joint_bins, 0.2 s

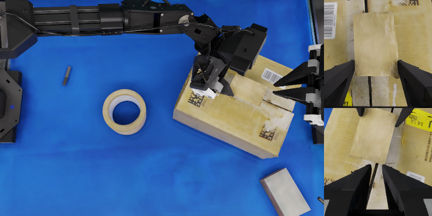R joints 15 -53 62 -27 40 40, 2 -230 194, 12 70 -70, 98 -18 -1, 11. L joints 10 31 -18 -39 44 60, 21 -146 174, -33 -62 -71, -88 48 -1, 47. Camera -178 27 794, 22 -2 -97, 0 -100 2

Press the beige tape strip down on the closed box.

116 143 128 131 110 121 46 130 132 130 123 124 136 166
